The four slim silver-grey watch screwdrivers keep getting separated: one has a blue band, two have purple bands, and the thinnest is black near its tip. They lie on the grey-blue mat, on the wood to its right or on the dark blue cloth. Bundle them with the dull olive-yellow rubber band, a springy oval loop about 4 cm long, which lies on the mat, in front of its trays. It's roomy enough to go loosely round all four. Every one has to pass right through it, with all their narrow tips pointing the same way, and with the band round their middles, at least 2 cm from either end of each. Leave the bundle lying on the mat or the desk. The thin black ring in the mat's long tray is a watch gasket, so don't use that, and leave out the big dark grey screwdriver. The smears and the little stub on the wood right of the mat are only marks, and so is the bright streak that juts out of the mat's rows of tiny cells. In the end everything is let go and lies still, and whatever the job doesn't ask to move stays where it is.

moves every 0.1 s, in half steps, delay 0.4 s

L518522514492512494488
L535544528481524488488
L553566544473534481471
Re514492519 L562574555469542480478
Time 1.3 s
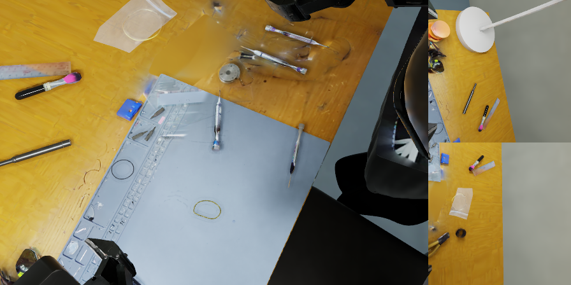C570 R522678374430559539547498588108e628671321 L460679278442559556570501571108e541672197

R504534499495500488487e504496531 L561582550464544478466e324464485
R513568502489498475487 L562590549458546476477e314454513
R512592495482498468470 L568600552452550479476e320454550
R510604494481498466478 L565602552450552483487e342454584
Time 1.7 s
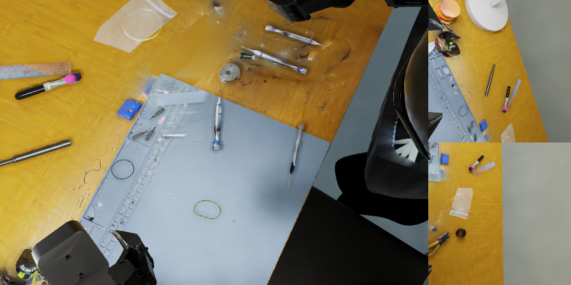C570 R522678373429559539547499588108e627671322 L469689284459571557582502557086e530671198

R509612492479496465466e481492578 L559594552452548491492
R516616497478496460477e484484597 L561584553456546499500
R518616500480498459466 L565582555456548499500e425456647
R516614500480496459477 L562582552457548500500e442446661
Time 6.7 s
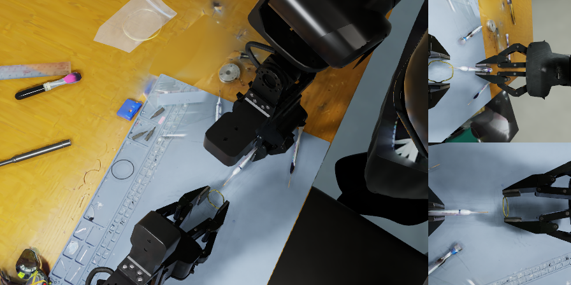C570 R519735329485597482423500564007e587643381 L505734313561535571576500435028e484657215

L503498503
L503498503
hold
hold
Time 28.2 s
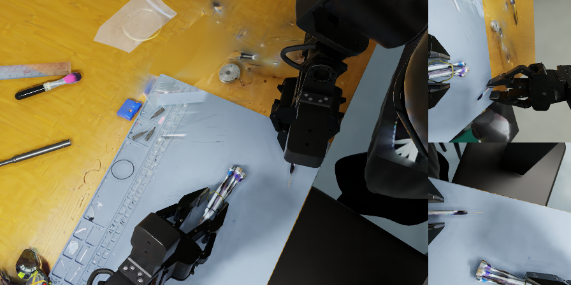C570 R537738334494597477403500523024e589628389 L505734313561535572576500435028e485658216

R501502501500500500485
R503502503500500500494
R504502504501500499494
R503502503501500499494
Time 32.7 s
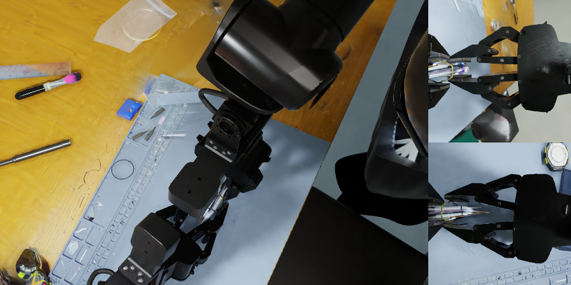C570 R509733317488598482418500557017e569642375 L505734313561535572576500435028e485658216

R530450540500500500514 L495480494
R531454544500500500510 L489458488
R531460544501500501514 L476440476
R530462540500500503509 L471436467
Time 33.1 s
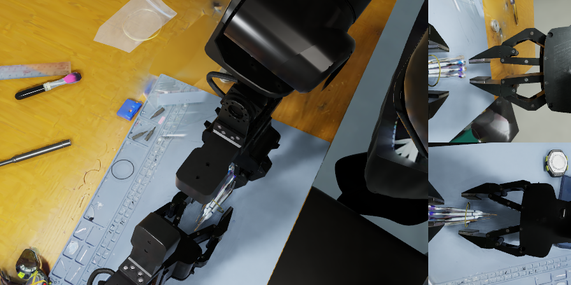C570 R513725321488598482418500557022e572638380 L505735313560535572576500435047e484657215

R519478521500500500506 L468446464
R505492509 L469454466
L483474481
L492490494
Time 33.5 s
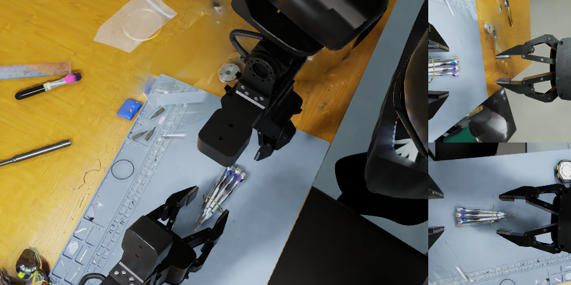C570 R519717329488598482418500557038e579632385 L502725309560535572576500436047e481652208

hold
hold
hold
hold
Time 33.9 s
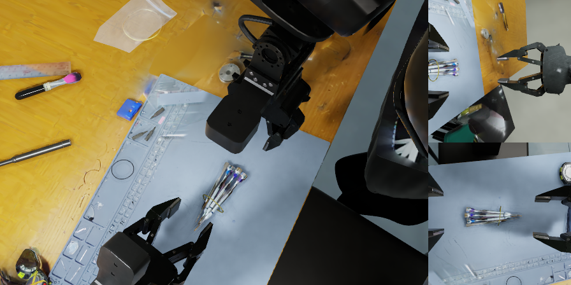C570 R520716331488598483418500557039e581630387 L498719304561535572576500435047e478646202

hold
hold
hold
hold
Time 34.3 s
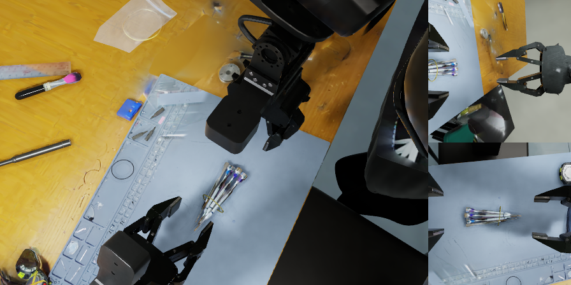C570 R520716331488598483418500557039e581630387 L498719304561535572576500435047e478646202

hold
hold
hold
hold
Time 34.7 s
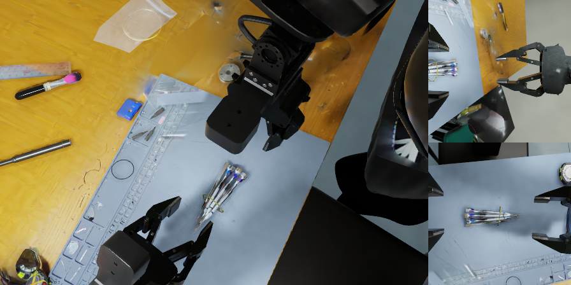C570 R520716331488598483418500557039e581630387 L498719304561535572576500435048e478646202

hold
hold
hold
hold
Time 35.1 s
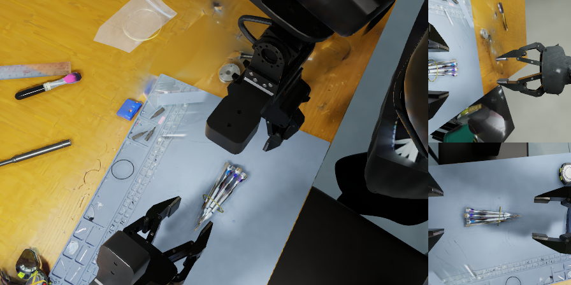C570 R520716331488598483418500557039e581630387 L498719304561535572576500435048e478646202

done
